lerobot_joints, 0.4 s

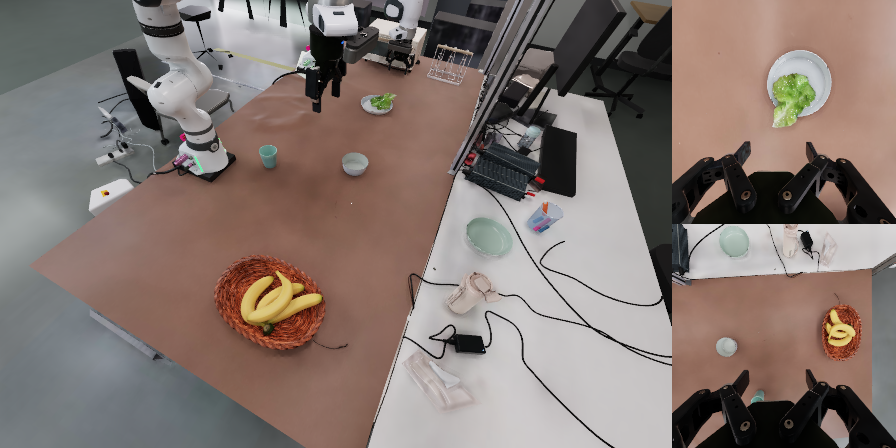R joints 7 4 -11 -85 0 89 -1, 574 -559 491, 4 -3 -100, -5 -100 3, 89. L joints -5 6 -6 -131 2 136 79, 515 438 167, -1 0 -100, -100 -1 1, 89. Camera 866 -1153 875, -22 55 -80, 90 44 5
{"right_j1.pos": 6.5, "right_j2.pos": 3.9, "right_j3.pos": -11.0, "right_j4.pos": -84.5, "right_j5.pos": -0.5, "right_j6.pos": 89.4, "right_j7.pos": -0.6, "right_grip.pos": 100, "left_j1.pos": -5.0, "left_j2.pos": 5.7, "left_j3.pos": -6.2, "left_j4.pos": -131.0, "left_j5.pos": 1.7, "left_j6.pos": 136.2, "left_j7.pos": 78.6, "left_grip.pos": 100}

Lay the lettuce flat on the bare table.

{"right_j1.pos": 6.5, "right_j2.pos": 3.9, "right_j3.pos": -11.0, "right_j4.pos": -84.5, "right_j5.pos": -0.5, "right_j6.pos": 89.4, "right_j7.pos": -0.6, "right_grip.pos": 100, "left_j1.pos": -4.8, "left_j2.pos": 14.0, "left_j3.pos": -7.5, "left_j4.pos": -133.5, "left_j5.pos": 4.9, "left_j6.pos": 147.5, "left_j7.pos": 93.8, "left_grip.pos": 100}
